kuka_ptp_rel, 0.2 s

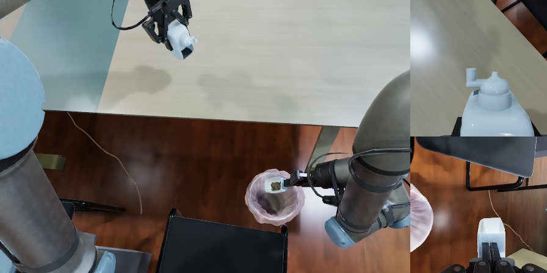R joints -53 -153 -135 43 126 -142, 338 -145 -155, -9 69 -72, -10 71 70, 4. L joints -91 -115 -86 -76 78 124, 608 223 150, -15 -21 -97, -82 57 0, 60. Camera 76 0 765, 38 14 -91, 18 -98 -8

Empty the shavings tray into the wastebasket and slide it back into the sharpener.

R: PTP_REL {A1 -1.26, A2 -9.30, A3 5.96, A4 2.45, A5 0.50, A6 1.87}
R: GRIP(0.0)
L: GRIP(21.0)
